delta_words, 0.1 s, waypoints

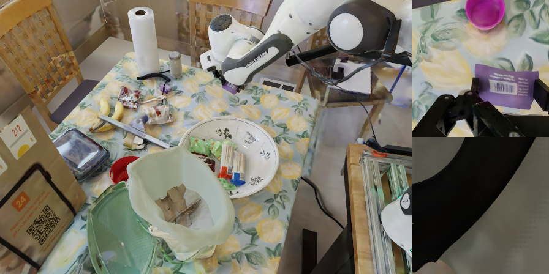R 100 823 957, 17 94 29, 83 2 -56, 66. Camera 902, 0 76 65, 100 0 0

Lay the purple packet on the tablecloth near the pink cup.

R right 2 down 24 away 14 tipnear 1 ccw 1 close 10
